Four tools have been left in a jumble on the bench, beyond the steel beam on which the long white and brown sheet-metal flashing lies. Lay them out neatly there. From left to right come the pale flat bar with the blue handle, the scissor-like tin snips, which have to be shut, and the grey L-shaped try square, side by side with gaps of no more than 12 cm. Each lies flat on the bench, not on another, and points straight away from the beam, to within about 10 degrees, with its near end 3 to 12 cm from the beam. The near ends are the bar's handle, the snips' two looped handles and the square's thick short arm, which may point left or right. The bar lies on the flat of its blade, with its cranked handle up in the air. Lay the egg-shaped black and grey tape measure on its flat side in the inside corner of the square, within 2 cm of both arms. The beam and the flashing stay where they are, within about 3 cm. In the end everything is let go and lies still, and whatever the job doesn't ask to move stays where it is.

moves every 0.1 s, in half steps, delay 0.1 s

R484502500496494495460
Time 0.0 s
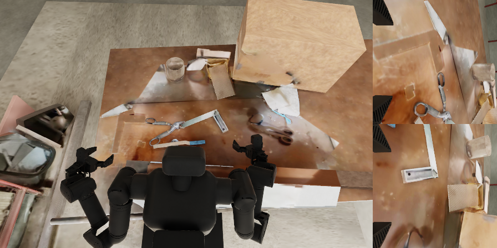C562 R584796386480560578597501523108e574779262 L386797366532560573591500460108e417775253

R469504500495488491460
R445506503494478485460
R430510503490472480473
R412510504487462477489e596476546
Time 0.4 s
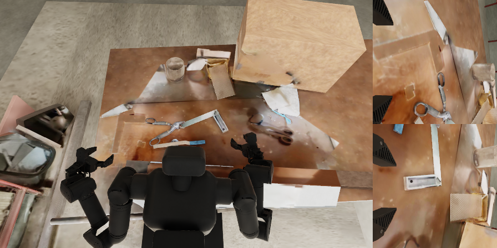C562 R574797386477566571593493536064e583777266 L386797366532560573591500460108e417775253

R402510506489456476500e601472574
R402508506489454476500
R402510505489456476500
R403506508491456475500
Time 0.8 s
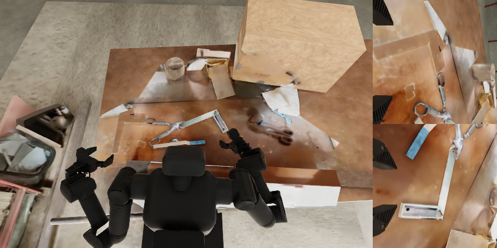C562 R557800386470576558578485560061e599772279 L386797366532560573591500460108e417775253

R402508506491454475500
R407508509491454475500
R410508511492454477500
R416506513491456475500
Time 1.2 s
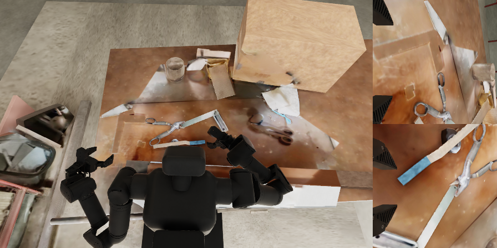C562 R536803386465584541550480584061e607764307 L386797366532560573591500460108e417775253

R419502514491458475500e486404668
R423498521492458477500e466406653
R420498524492456479500
R421504516491456482500
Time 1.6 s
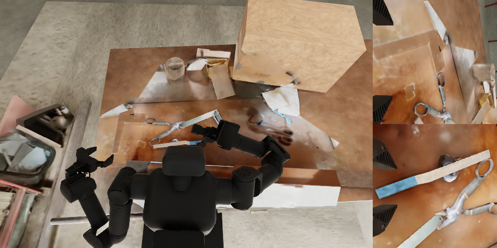C562 R516805387469593520514484598061e603746339 L386797366532560573591500460108e417775253

R425504513491458484500
R444504514492466488500
R457504510493474491500
R482504509498488494500
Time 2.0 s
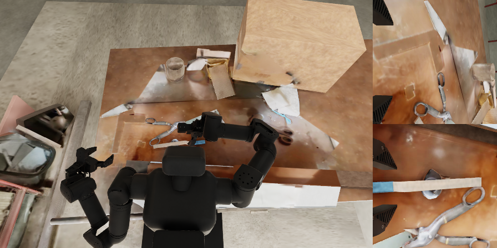C562 R503806388473596505487491599061e593735353 L386797366532560573591500460108e417775253

R495500505
hold
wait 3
R496524501495500495500
R490548501488500493500
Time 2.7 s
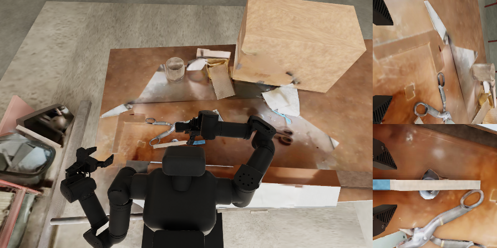C562 R502808389475597504486492599061e589734356 L386797366532560573591500460108e417775253

R489562499488498495500
R494566500493500496500
R500558494495500495500
R498546494
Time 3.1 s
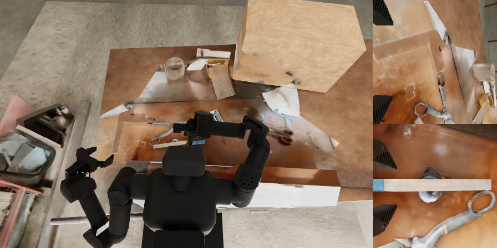C562 R500820389479598498485499599061e585737357 L386797366532560573591500460108e417775253

R499532498498500501475
R501526496498500501475
R499514498500500500460
R499506498500500500465
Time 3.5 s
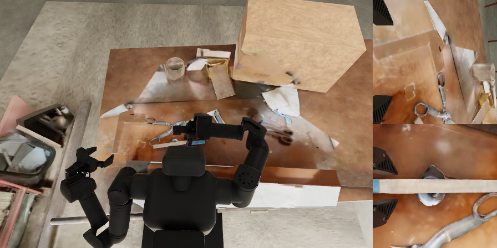C562 R500825389479598498485499599033e584739357 L386797366532560573591500460108e417775253

R499502498500500500475
R500502500500500500483
R500502500500500500483
R499502498500500500483
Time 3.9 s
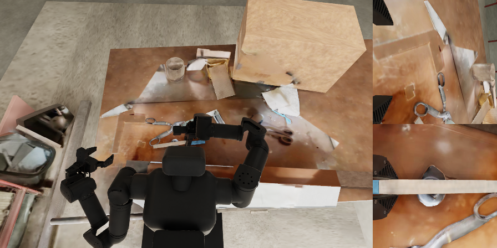C562 R500825389479598498485499599026e584738357 L386797366532560573591500460108e417775253

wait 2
R500498500
R500494500
R500476500
R499456498
R493432504
R492418508
R494444508
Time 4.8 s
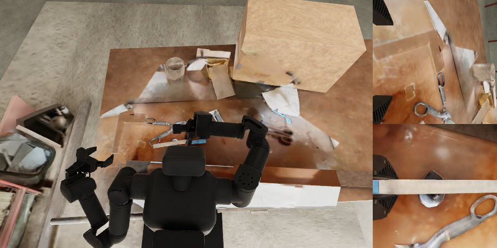C562 R501817388480598496485501599026e585736358 L386797366532560573591500460108e417775253

R494474508
R497494503
R496494501
R496494501
R497494503
R497494503
R496494501
R496494501
R497494503
R497494503
R496494501
R496494501
R493482506499504511490 L515490508499504496460
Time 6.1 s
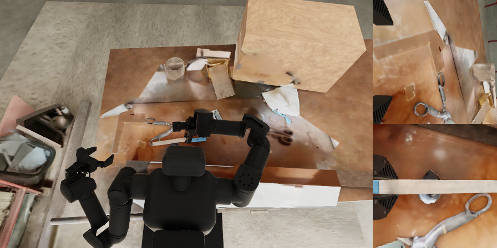C562 R501812389480598497485500599026e586734357 L386797366532560573591500460108e416775254

R489470511497508519490 L530482519497506490460
R483454521495514533490 L553468533496512487462
R477444523490518540490 L565460540495514483477e448496529
R479438529486520546490 L578450549496516478492e440498546
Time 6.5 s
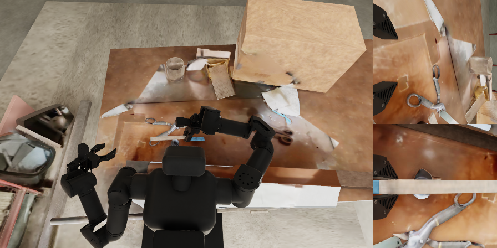C562 R498805391460592494494503600026e592737353 L395791371543558569588489454067e410776259

R478436531484520548490 L585450551495518476500
R482436532482520547490 L591448558497520474500
R480436533482520547490 L593446559496520472500
R479438531480518549490 L595446559496520472500
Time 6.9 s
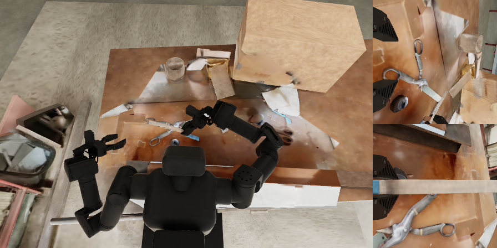C562 R493793396432572491505517598026e599743346 L414781382563551559577471444066e401777274

R479440531479516550490 L593448559496520472500
R481444530476514546490 L594450561498518471500
R481444530476512546490 L594452561498518469500
R476442527474510549490e473548487 L598454560499520467500
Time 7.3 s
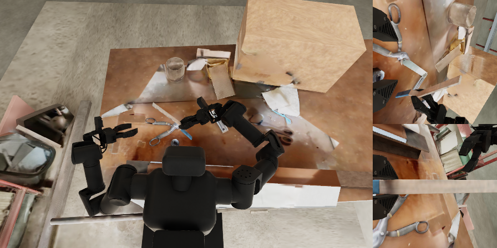C562 R490783402411544489506536593026e598750341 L434771394579537549561454435066e400781295

R479446529474510549490e466550489 L598456562499518467500
R477446529473508551490 L598460562497518468500
R481448528474504549490 L598460560500518469500e541502582
R481450528476502546490 L593464557500516469500e544500569
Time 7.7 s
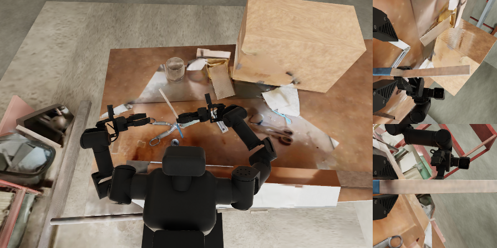C562 R486774407401510488495554584026e591758340 L454763406591517537540442429066e408783313

R483450528476502546490 L586468555500514471500
R486458523479500537490 L572474544499512475500
R489466520485498529490 L557478534500510479500
R495472512494500516490 L528488519501504489500
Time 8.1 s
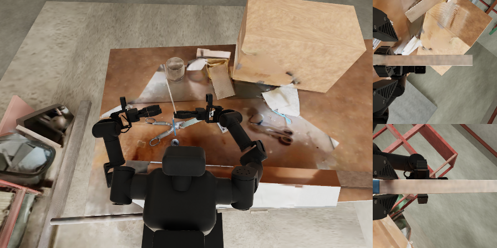C562 R483769411402483488480564574026e584762341 L469757416596500529523436426066e416783323

R498476509500502508490 L509496504e493496504
R503480503 Le487496499
R502484501 L498504501
R501482502
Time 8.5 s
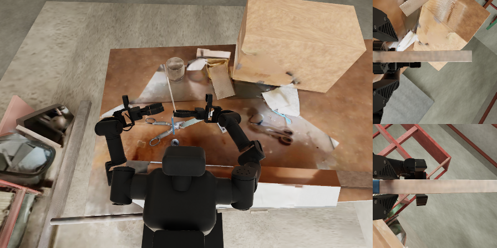C562 R482768411402482489480565573026e582763342 L470756416596498529521436426066e416783325

R501482502
R501482502
R501482502
R501482502
R501482502
R501486502
R500490500
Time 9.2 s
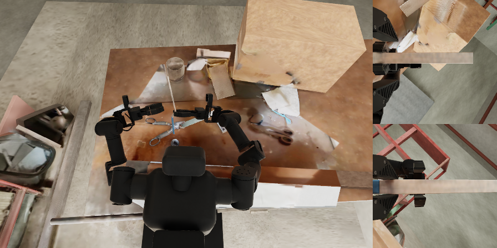C562 R483767412403480489479564574026e582763342 L470756416596498529521436426066e416783325

R500494500
R501494502
R501496502
R501496502
R501496502
R501496502
R501496502
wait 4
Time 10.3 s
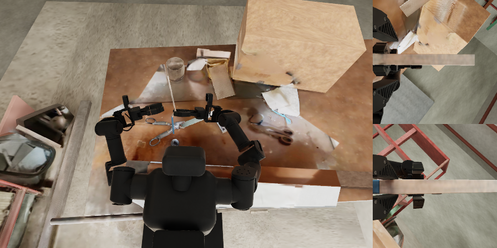C562 R483766412403480489478564574026e582763342 L470756416596498529521436426066e418783325

hold
L527504509
L552506517
L564502513499502498490
L558502515499502498490e513498509
L543500513499502498477e497496505
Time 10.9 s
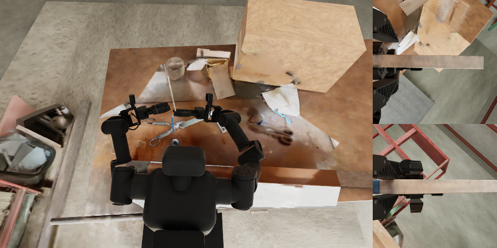C562 R483766412403480489478564574026e582763342 L482758419596498529521435427059e422783326

L527504509500500500482
L514500504502500499460
L506496500502500499463
L501498502500500500473e475494499
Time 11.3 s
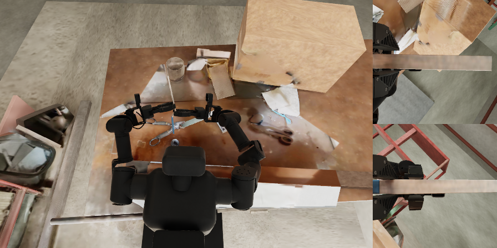C562 R483766412403480489478564574026e582763342 L485759420596498528520435427025e421783327

L501498502500500500483e468492496
L498502501500500500483
L500502500500500500483
hold
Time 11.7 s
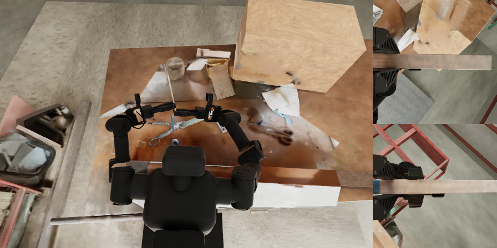C562 R483766412403480489478563574026e582763342 L485758420596498528520435427025e418782326

hold
R499502498499500498527
R499502498499500498527
R499502498500498500522
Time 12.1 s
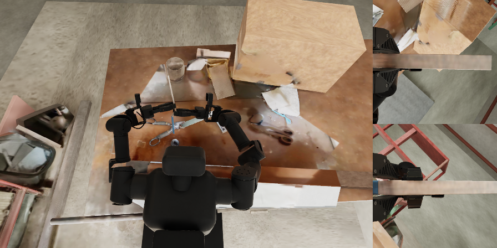C562 R482765412403479489478563574043e582763342 L485760420596499529521434427025e418782326

R502508501499500498509 L498490501
R501514504 L498490501
R501514502 L500490500
R502514501 L500492500
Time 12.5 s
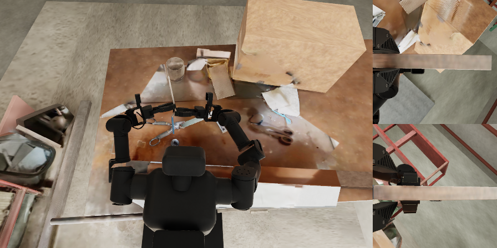C562 R482764412403478488477563575051e582762342 L485760420596500529521435427025e418782326

R502514501 L500492500
R526518503497500497523 L486492496
R550524507497500497523 L475492492
R577538516505504488517 L465498493497500505490
R590542518513508480506 L464504491494500508490e456484500
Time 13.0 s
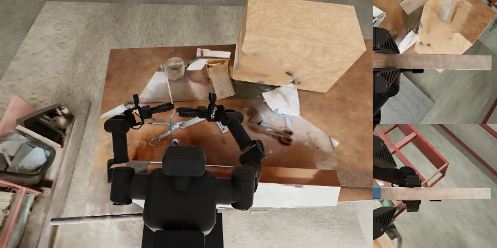C562 R491766412403480487478562575073e585761342 L481761419596501528522434428025e415781326

R572540519525510470500 L461506494492500515490e450476506
R546536514533508462500 L460518497486500518490
R530532510535504461500 L458518499482500524490
R532534512535504461500e530482489 L454520500478498527490
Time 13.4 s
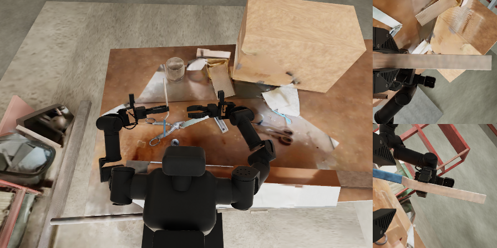C562 R502772416401506491495546589074e594756340 L473766418595518527532430436025e406776328

R532534512537502461500 L453518503481496528490e445450526
R533530514537500461500 L454520500481496528490e417432517
R533532516537500461500 L449532504479496531490
R533532514535498463500 L451534503479496529490
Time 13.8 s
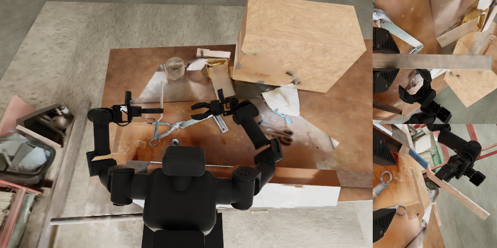C562 R508778419406535497504520598074e600752339 L463772417587543525549430448025e394765332

R534534511535494461500 L454532500479494529490e447426517
R535532513535492461500 L452536501479492531490e455428517
R535530515535490463500 L451540501480492533490
R535532515535488463500e510490497 L452538501480494533490
